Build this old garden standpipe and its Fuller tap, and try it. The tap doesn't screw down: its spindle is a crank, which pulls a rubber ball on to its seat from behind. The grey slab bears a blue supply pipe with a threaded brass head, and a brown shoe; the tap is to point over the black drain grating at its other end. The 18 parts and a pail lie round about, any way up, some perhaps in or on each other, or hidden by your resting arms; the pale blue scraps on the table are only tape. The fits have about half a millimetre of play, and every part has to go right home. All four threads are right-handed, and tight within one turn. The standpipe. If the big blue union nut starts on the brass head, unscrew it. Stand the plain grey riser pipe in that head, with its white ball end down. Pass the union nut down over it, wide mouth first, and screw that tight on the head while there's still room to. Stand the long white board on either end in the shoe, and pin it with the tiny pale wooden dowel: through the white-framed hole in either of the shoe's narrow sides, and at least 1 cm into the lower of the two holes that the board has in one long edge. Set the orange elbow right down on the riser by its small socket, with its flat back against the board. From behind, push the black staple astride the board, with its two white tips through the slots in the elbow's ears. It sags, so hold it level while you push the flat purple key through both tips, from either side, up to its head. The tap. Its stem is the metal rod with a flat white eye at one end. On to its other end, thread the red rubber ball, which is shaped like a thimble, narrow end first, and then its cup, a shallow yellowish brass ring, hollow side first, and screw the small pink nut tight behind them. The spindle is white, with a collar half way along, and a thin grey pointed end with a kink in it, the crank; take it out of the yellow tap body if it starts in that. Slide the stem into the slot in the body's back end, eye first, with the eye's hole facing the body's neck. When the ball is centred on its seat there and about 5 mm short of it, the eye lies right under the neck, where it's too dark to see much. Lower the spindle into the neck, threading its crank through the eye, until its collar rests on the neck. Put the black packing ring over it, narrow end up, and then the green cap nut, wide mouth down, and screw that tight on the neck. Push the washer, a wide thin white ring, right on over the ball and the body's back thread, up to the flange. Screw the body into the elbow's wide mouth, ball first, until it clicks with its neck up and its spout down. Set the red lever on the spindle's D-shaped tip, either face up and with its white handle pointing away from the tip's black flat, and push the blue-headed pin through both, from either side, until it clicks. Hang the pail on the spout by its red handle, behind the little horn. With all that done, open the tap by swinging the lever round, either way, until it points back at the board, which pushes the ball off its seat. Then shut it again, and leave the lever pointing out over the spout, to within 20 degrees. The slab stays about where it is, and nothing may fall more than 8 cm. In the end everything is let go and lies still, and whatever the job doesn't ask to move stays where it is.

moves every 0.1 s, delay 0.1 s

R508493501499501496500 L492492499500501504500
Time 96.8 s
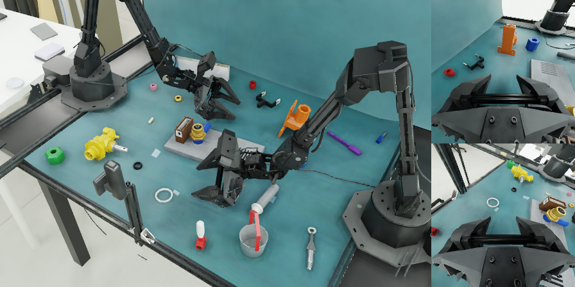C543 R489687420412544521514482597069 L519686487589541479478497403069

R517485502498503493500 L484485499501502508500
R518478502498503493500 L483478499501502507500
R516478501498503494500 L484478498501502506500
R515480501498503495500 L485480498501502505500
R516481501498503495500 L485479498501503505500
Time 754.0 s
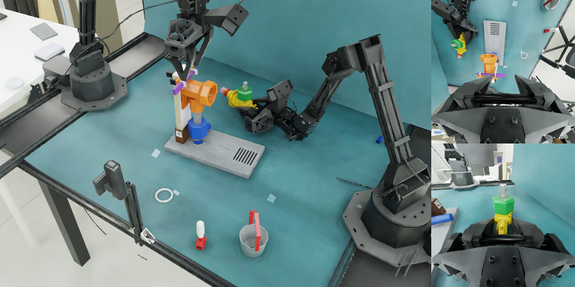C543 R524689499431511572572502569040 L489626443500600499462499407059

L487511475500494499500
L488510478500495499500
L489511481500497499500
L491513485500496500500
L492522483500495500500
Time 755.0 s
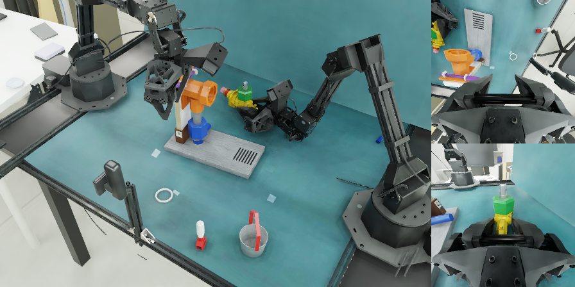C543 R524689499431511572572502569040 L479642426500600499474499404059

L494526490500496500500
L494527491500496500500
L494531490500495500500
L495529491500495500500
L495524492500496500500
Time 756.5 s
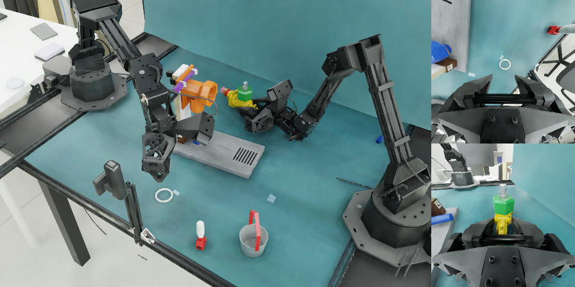C543 R524689499431511572572502569040 L472676415499600499489499401059

L498514497
L498513498
L498509499
L499507499
L500507500
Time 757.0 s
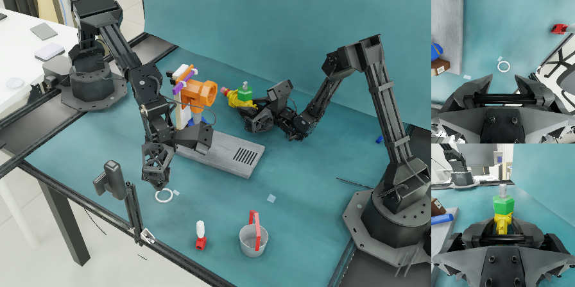C543 R524689499431511572572502569040 L471682414499600499490499401059

L499508500
L499509500
L499508500
L500505500
L500502500
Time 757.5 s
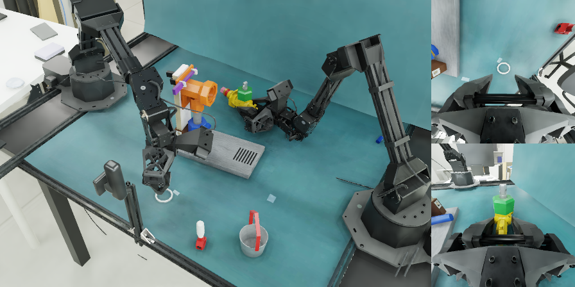C543 R524689499431511572572502569040 L471685414499600499490499401059

hold
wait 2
L499510500501498500500
L499517500
L499517500
L500515500
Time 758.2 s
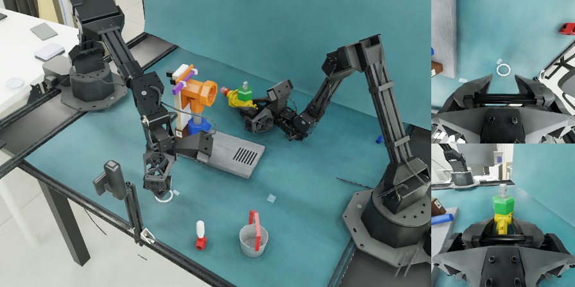C543 R524689499431511572572502569040 L471688414499600500491500400059

L500512500
L500511500
L500510500
L500509500
L499509500
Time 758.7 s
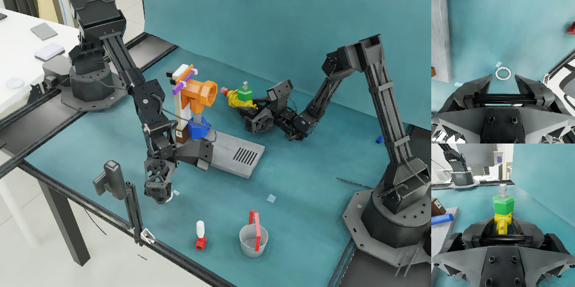C543 R524689499431511572572502569040 L471694414499600500491500400059

L499509501
L500507501
L500504500
hold
hold
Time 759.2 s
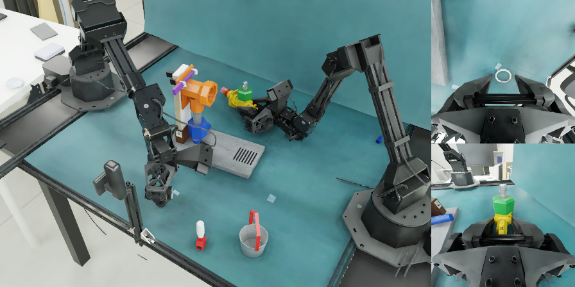C543 R524689499431511572572502569040 L471696414499600500491500400059

hold
L500500501500500499495
L500500500500500499495
L500499500500500499490
L501498500500500500490
L500498500500500500490
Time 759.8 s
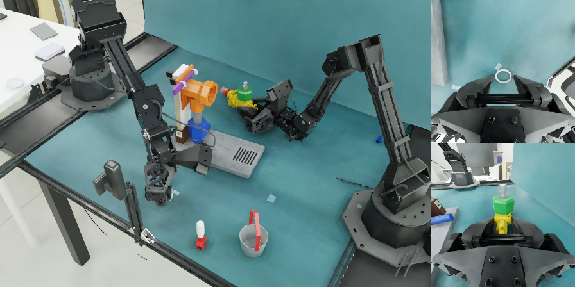C543 R524689499431511572572502569040 L471697414500600500491500400048

L500498500500500500490
L501498499499500500490
L501498500499499500490
L500498500500499500495
L500498499500500500495
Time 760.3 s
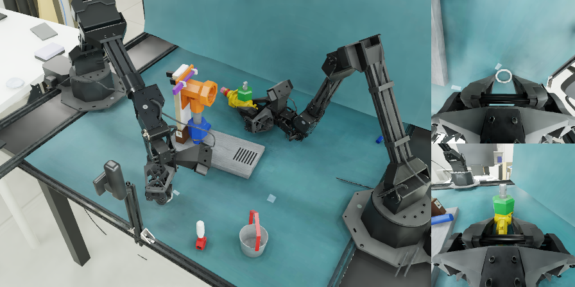C543 R524689499431511572572502569040 L471697414500600500492500400042

L500498500500500500495
L501498500499500500505
hold
L501498500
L501498500
L500498499
L500498499
L501498500
L500498499
L500498499
L501498500
L500498499
L500498499
R501490500 L500490499
R500481500 L500483499
R501474499 L500476500499500495500
R501469499 L501469498498501490500
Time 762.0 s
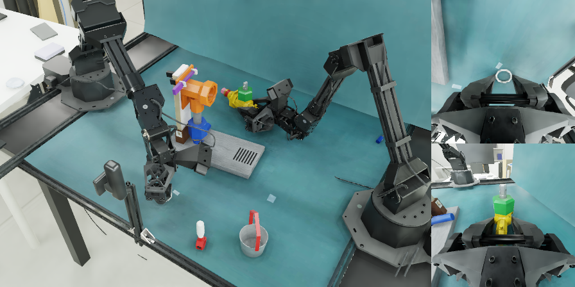C543 R525689497431515571572502569040 L470696415500600501492501400042

R506460492504498504490 L500466498496502486500
R510454485505495505490 L498469498496502484500
R513454485505495505490 L499472498496502484500
R518456484506496505490 L499471500496502482500
R522458479506495505490 L497468501496503479500
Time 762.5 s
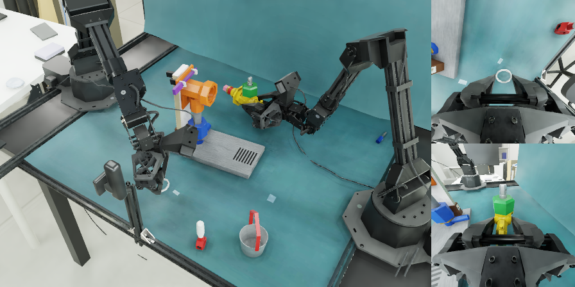C543 R529678489426514566567503574040 L469686415521598498490500400042

R519463481505496505490 L497468501496503479500
R515468485505497505490 L497469500496504481500
R512471487504497505490 L498473501496503482500
R513472487504497505490 L499473501496503482500
R514471486505497504490 L498473501497503482500
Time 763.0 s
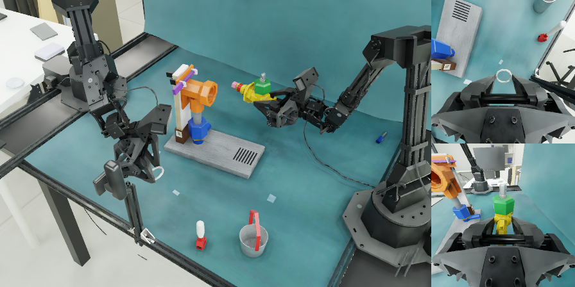C543 R535669480422511561562504579040 L467676416546588492487498401042

R516471486505497504490 L498473501497503482500
R515473485504497504490 L497473501497503482500
R515474486504497504490 L498473502497503482500
R516472482504496504490 L498475502498503483500
R518469477504496505490 L499477502498502485500
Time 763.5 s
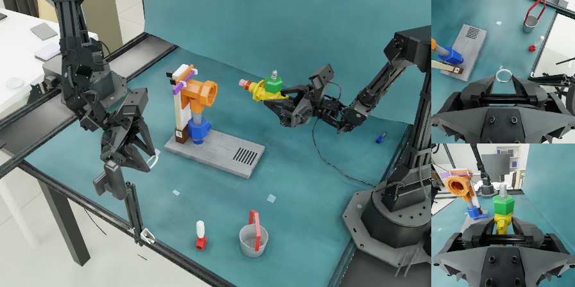C543 R540662472418508557557504582040 L465668417564575487484497401042

R519469477504496505490 L499479501498502487500
R515470474504495504490 L499478502498502486500
R512472471504495504490 L499476502498502484500
R507478477503496504490 L498480501498501487500
R503483482502497503490 L498479501498501486500
